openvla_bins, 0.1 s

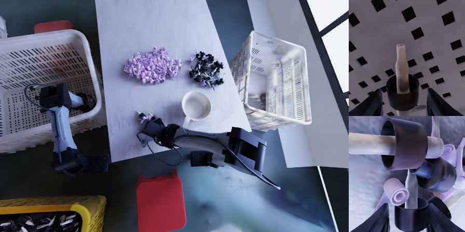R -103 53 724, -36 -16 92, -42 -85 -31, 37. L -617 -6 1081, -14 28 95, 98 14 11, 44. Camera 1157, 14 -27 -95

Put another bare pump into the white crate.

128 128 129 128 128 128 93 128 128 128 128 128 128 116
